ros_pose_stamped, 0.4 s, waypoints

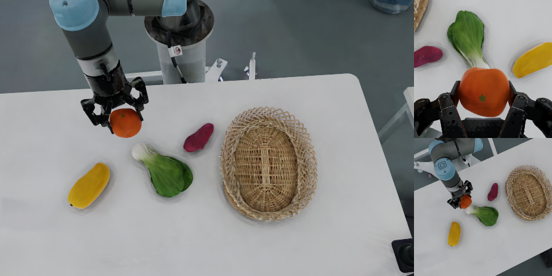R 502 104 159, 18 21 -96, 78 -63 0, 68. Camera 805 434 864, -43 -17 -89, -38 92 0
pose: {position: {x: 0.5018, y: 0.1043, z: 0.1586}, orientation: {x: -0.894, y: -0.426, z: -0.126, w: 0.059}}
gripper: {position: 0.0683}

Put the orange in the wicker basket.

pose: {position: {x: 0.5029, y: 0.2358, z: 0.1443}, orientation: {x: -0.895, y: -0.426, z: -0.119, w: 0.057}}
gripper: {position: 0.0279}
